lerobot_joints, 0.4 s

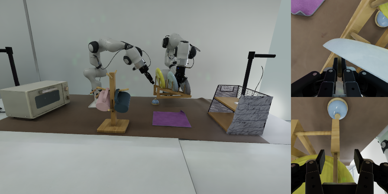R joints 25 19 32 -100 23 139 116, 363 230 198, -14 54 -83, -97 -25 1, 53. L joints -11 -23 12 -138 1 115 49, 422 447 186, -1 -5 -100, -72 -70 4, 9. Camera 1608 226 425, -96 -4 -28, -5 100 2
{"right_j1.pos": 25.2, "right_j2.pos": 19.4, "right_j3.pos": 31.9, "right_j4.pos": -100.2, "right_j5.pos": 23.1, "right_j6.pos": 138.6, "right_j7.pos": 116.3, "right_grip.pos": 61, "left_j1.pos": -11.0, "left_j2.pos": -23.1, "left_j3.pos": 11.8, "left_j4.pos": -137.8, "left_j5.pos": 1.3, "left_j6.pos": 114.9, "left_j7.pos": 49.1, "left_grip.pos": 11}

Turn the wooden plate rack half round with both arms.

{"right_j1.pos": 27.5, "right_j2.pos": 24.0, "right_j3.pos": 31.2, "right_j4.pos": -97.7, "right_j5.pos": 21.2, "right_j6.pos": 141.8, "right_j7.pos": 117.2, "right_grip.pos": 60, "left_j1.pos": -11.0, "left_j2.pos": -23.1, "left_j3.pos": 11.8, "left_j4.pos": -137.8, "left_j5.pos": 1.3, "left_j6.pos": 115.0, "left_j7.pos": 49.1, "left_grip.pos": 0}
